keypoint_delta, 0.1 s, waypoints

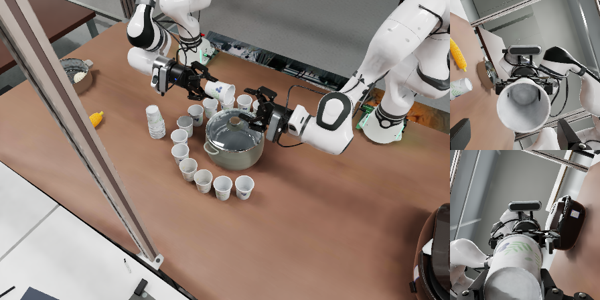R -43 705 803, 86 -2 -51, -17 94 -31, 56. L 53 712 742, -86 0 52, 18 -94 30, 89. Camera 1090, 0 80 61, 100 1 0

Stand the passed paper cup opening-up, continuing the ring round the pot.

R503509492492546483504471509 L492507500500494499499503500
